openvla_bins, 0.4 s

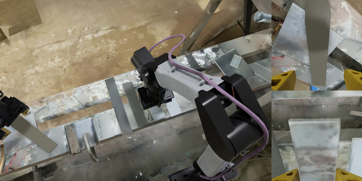R 63 42 827, 1 40 92, 95 -30 12, 41. L -369 96 732, 1 38 92, 54 -78 32, 60. Camera 804, 0 -38 -92

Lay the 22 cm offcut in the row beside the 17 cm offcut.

127 131 132 128 128 128 0 128 128 127 128 128 128 162
